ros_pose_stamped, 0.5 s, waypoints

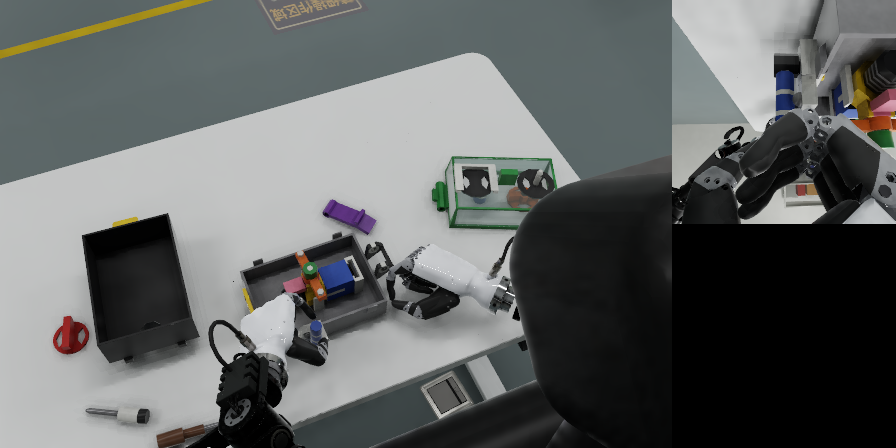R 387 -95 37, -1 97 -26, 88 13 46, 0, tips -66 122 182, -75 151 201, -73 119 151, -92 124 140, -112 129 130. L 361 35 97, 2 -83 -56, 100 1 2, 33, tips 49 112 185, 52 181 195, 53 126 143, 74 131 135, 94 134 126. Camera -26 173 968, 51 -22 -83, -39 -92 0
right_pose: {position: {x: 0.3869, y: -0.0945, z: 0.0372}, orientation: {x: -0.402, y: -0.685, z: -0.522, w: 0.311}}
right_gripper: {position: 0.0000}
right_thumb: {thumb_x: -0.0661, thumb_y: 0.1216, thumb_z: 0.1823}
right_index: {index_x: -0.0751, index_y: 0.1508, index_z: 0.2009}
right_middle: {middle_x: -0.0727, middle_y: 0.1191, middle_z: 0.1512}
right_ring: {ring_x: -0.0922, ring_y: 0.1237, ring_z: 0.1401}
right_little: {little_x: -0.1118, little_y: 0.1286, little_z: 0.1300}
left_pose: {position: {x: 0.3611, y: 0.0350, z: 0.0969}, orientation: {x: 0.624, y: 0.626, z: -0.321, w: 0.340}}
left_gripper: {position: 0.0331}
left_thumb: {thumb_x: 0.0487, thumb_y: 0.1117, thumb_z: 0.1850}
left_index: {index_x: 0.0522, index_y: 0.1810, index_z: 0.1955}
left_middle: {middle_x: 0.0531, middle_y: 0.1262, middle_z: 0.1434}
left_ring: {ring_x: 0.0740, ring_y: 0.1309, ring_z: 0.1349}
left_little: {little_x: 0.0944, little_y: 0.1344, little_z: 0.1263}

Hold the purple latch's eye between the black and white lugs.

right_pose: {position: {x: 0.3901, y: -0.1128, z: 0.0551}, orientation: {x: -0.406, y: -0.684, z: -0.523, w: 0.305}}
right_thumb: {thumb_x: -0.0661, thumb_y: 0.1215, thumb_z: 0.1824}
right_index: {index_x: -0.0750, index_y: 0.1505, index_z: 0.2008}
left_pose: {position: {x: 0.3646, y: 0.0375, z: 0.1180}, orientation: {x: 0.625, y: 0.626, z: -0.319, w: 0.341}}
left_gripper: {position: 0.0399}
left_thumb: {thumb_x: 0.0486, thumb_y: 0.1114, thumb_z: 0.1850}
